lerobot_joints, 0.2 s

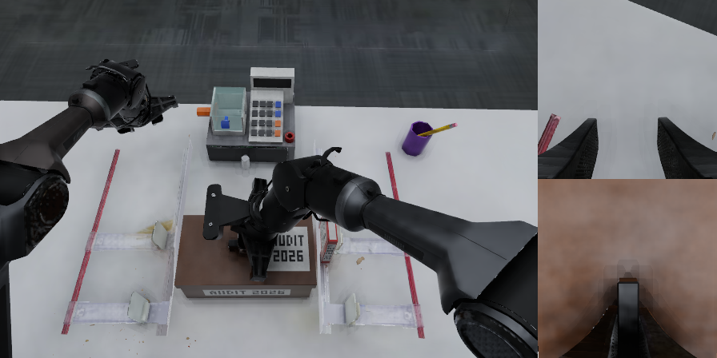R joints 40 105 -67 23 47 -66, 257 -3 108, 0 28 -96, 100 0 0, 12. L joints -11 133 -110 16 49 -46, 551 233 77, 41 18 -89, 39 -92 0, 40. Camera 13 -38 692, 54 0 -84, 0 -100 0
{"right_j1.pos": 39.6, "right_j2.pos": 104.9, "right_j3.pos": -66.7, "right_j4.pos": 23.1, "right_j5.pos": 47.2, "right_j6.pos": -65.7, "right_grip.pos": 12, "left_j1.pos": -11.2, "left_j2.pos": 132.6, "left_j3.pos": -109.8, "left_j4.pos": 15.9, "left_j5.pos": 49.0, "left_j6.pos": -46.0, "left_grip.pos": 40}

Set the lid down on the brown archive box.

{"right_j1.pos": 39.6, "right_j2.pos": 105.6, "right_j3.pos": -65.9, "right_j4.pos": 23.4, "right_j5.pos": 46.5, "right_j6.pos": -66.1, "right_grip.pos": 1, "left_j1.pos": -11.2, "left_j2.pos": 132.6, "left_j3.pos": -109.8, "left_j4.pos": 15.9, "left_j5.pos": 49.0, "left_j6.pos": -46.0, "left_grip.pos": 40}
